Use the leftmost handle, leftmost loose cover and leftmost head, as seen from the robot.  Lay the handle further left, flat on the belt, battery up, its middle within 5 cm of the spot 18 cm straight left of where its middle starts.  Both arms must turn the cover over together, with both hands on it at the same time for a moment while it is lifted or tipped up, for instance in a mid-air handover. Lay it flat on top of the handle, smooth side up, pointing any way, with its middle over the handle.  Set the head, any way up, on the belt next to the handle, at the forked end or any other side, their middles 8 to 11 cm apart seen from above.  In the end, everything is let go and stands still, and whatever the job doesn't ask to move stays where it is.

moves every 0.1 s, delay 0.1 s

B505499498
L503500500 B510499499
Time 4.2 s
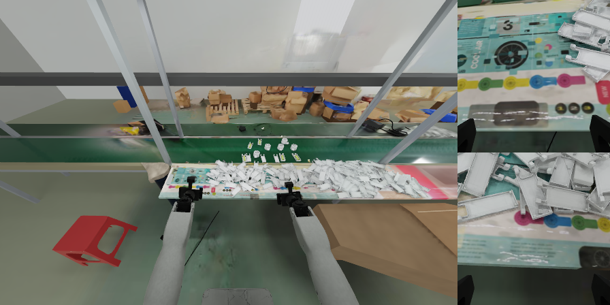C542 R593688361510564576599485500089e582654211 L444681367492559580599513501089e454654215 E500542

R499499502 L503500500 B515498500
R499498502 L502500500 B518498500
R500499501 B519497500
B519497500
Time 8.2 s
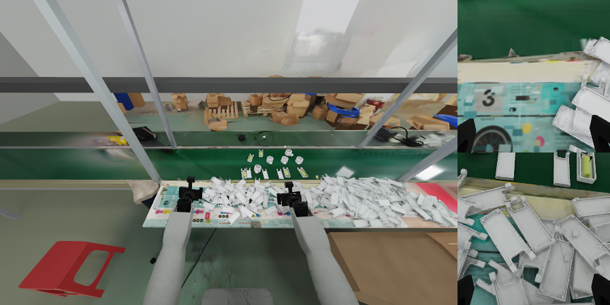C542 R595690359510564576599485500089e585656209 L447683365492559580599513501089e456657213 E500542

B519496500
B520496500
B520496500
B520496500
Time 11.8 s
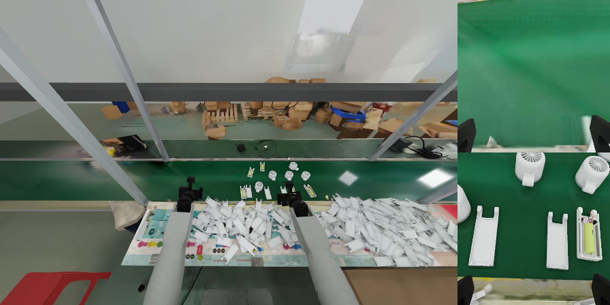C542 R590692362510564576599485500089e580658212 L441684367491559580599513501089e451658215 E500542

B519496500
B519496500
B520496500
B520496500
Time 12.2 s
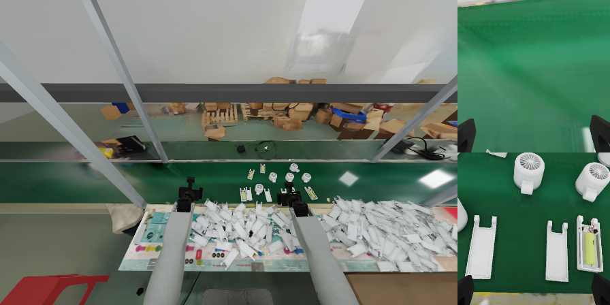C542 R591691363509564576599485501089e583657214 L443683367490559580599513502089e454657216 E500542

B520496500
B520496499
B520496500
B519497500
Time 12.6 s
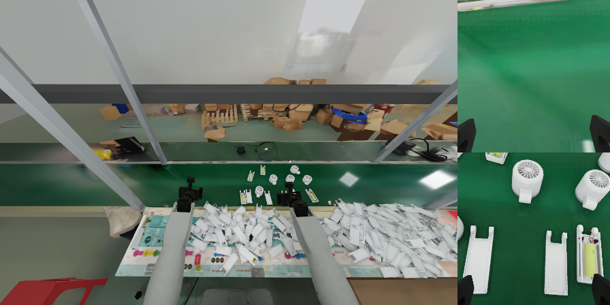C543 R589692359509564576599485501089e579658209 L440685364491559580599513501089e451658212 E500542

B514497500
B509498500
B505498500
hold
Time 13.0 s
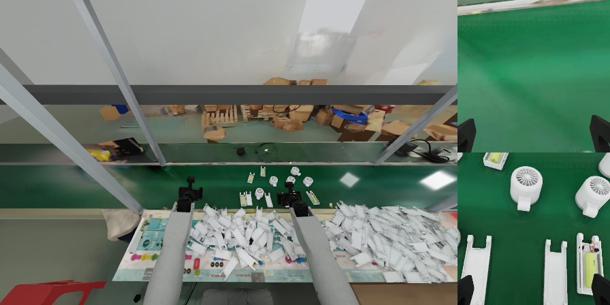C542 R591689358510564576599485500089e580655208 L443682365492559580599513500089e451655213 E500542

hold
hold
hold
L512503502496501499469
L524506503493502499469
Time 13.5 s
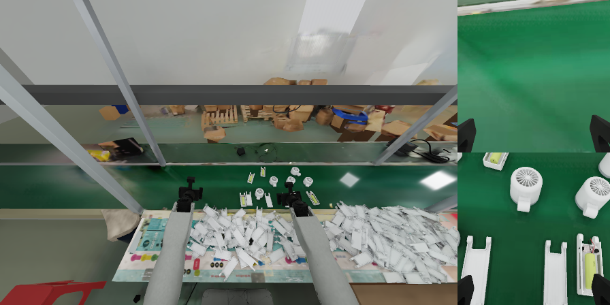C542 R591689358510564576599485500089e580655208 L443683364492561579599513500076e452655214 E500542

L534505507491503498483
L539504509491503497500
L536504509491503497500
L536505509490503497500
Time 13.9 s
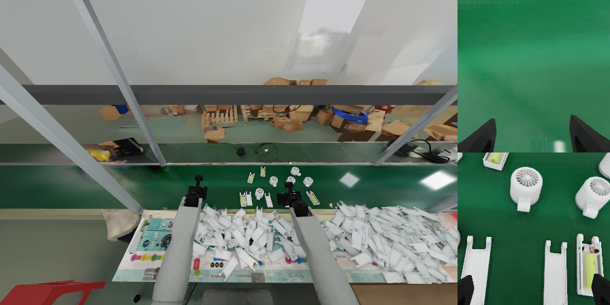C542 R591689358510564576599485500089e580654208 L457686366497571570599509494058e456654220 E500542

L536506508490503498500
L536505509491503498500
R499498499 L534508502488503498500
R500494500 L522496505493502498500e415475534
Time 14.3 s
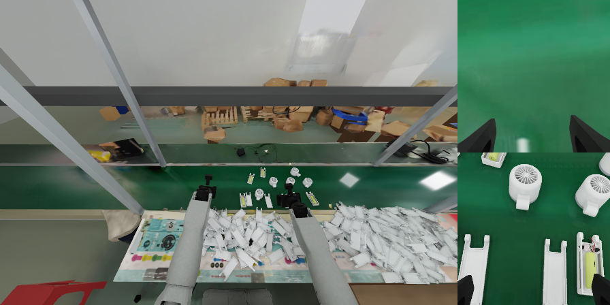C542 R590689358510565576599485500089e580650208 L469690367502580561599506489058e459650226 E500542

R499496500e500498500 L526492507492501498500e396478546
R499504500 L526495508489503499500e389477557
R500509500 L521503506488500502500e415477557
R500506500 L530510502487500502500e445480553
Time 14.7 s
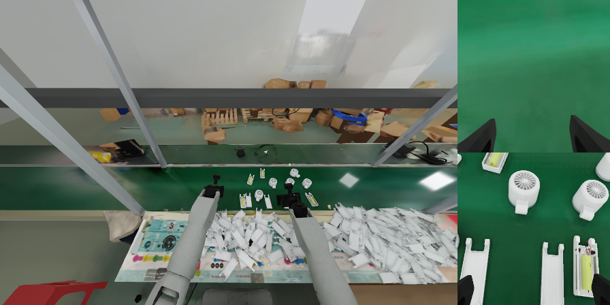C542 R595693359510564576599485500089e583655210 L484694372507581558599501487058e454652236 E500542

L538517497486499502500e472484545
L544519496490498501500e497490534
L542515499495496501500e515496522
L537508502499496500500
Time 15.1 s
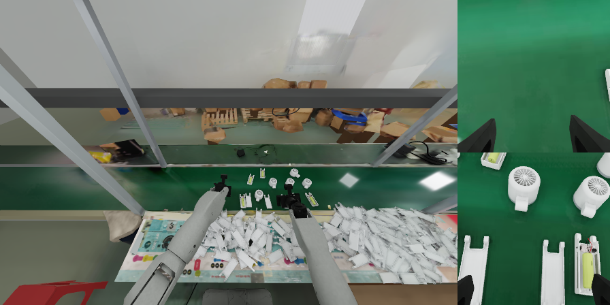C542 R595694359510564576599484500089e583654210 L497700371505588548599500489058e447648246 E500542

L537506501501496499500
L539510498500496499500
L538512497500496500500
L540512497500496499500e529500506
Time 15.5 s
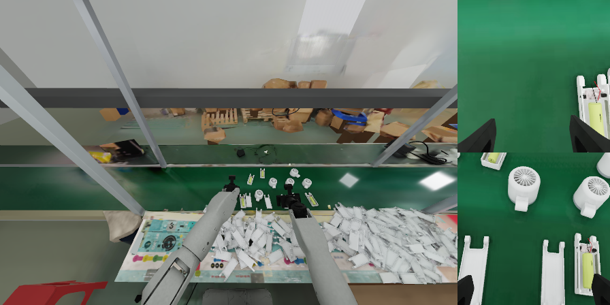C542 R595694359510564576599484500089e583654210 L510703371501588548600501496058e458648249 E500542

L539512498500496499500e527499507
L533510500500497499500
L521505501
L512509502
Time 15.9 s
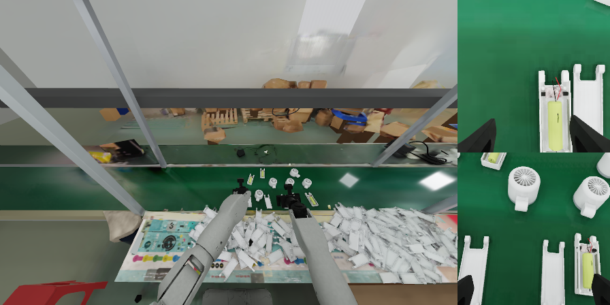C542 R595694359510564576599484500089e583654210 L525708369500588548600499500058e469648251 E500542

L505515501500499501500
L502517501
L504513501
L506509501
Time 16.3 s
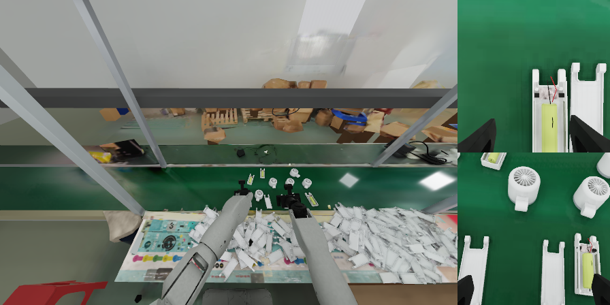C542 R595694359510564576599484500089e583654210 L525714369498588547600501502058e471647252 E500542

L506507502501499499500
L504507502
L504507501
L504507500
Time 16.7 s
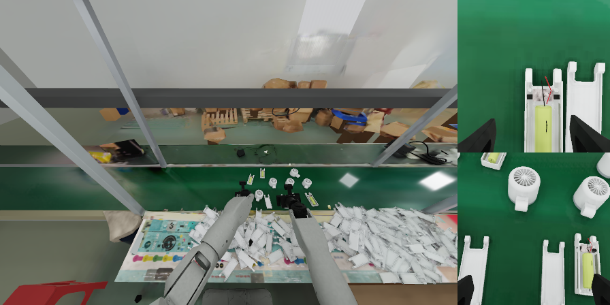C542 R595694359510564576599484500089e583654210 L526716369499588548600500503058e473647252 E500542

L504506501
L503503502
L502500502
L501499502
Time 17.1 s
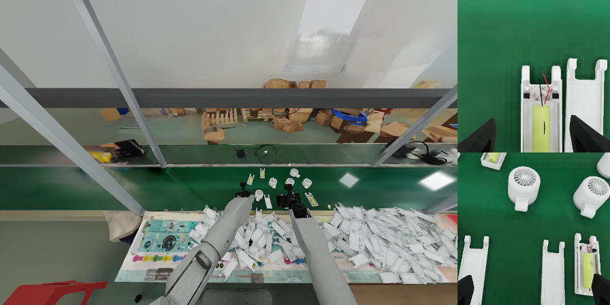C542 R595694359510564576599484500089e583654210 L527718369499588548600500503058e473646253 E500542

L501500502
L501500501
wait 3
L503507499
L506512498500501501500
L507516497
L505516498
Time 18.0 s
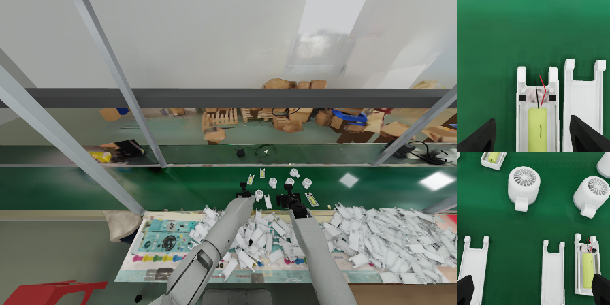C542 R595694359510564576599484500089e583654210 L529721369499588548600501502058e474646253 E500542

L502513499
L499511500
L500507500500500500460
L500504500500500500460
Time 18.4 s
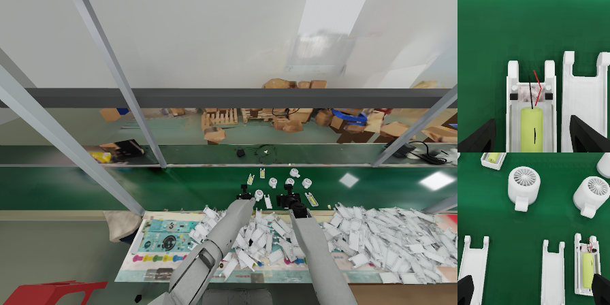C542 R595694359510564576599484500089e583654210 L529725368498588548600501502051e476646254 E500542

L501502500500500500460
L501501500500500500464
R491504504496499501471 L501501500500500500464
R482506508493498502471 L501501500500500500464
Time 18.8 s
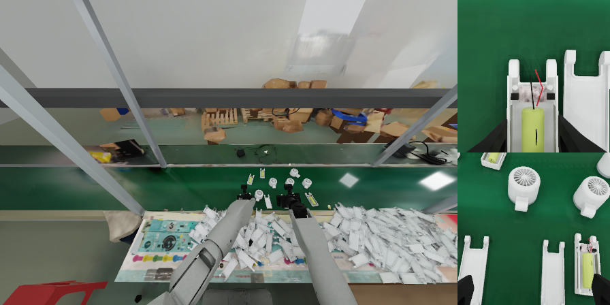C542 R594695359510566575599485500076e582654212 L529725368498588548600501502037e476645254 E500542

R473506514490497504484 L500491500
R468505518488496505500 L500481500e491503498
R475503516491497504500 L500481500e491503498
R477503516492497503500 L486482502
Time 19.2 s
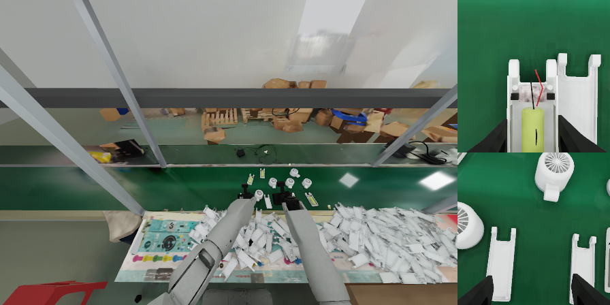C542 R582697364503577564599490507059e581654220 L532719368500587548600499501037e474646254 E500542

R475507514489497504500 L471482501
R475508513489497504500 L465483502
R473505514491498503500 L461495500
R474502513491500502500e567472543 L461500498
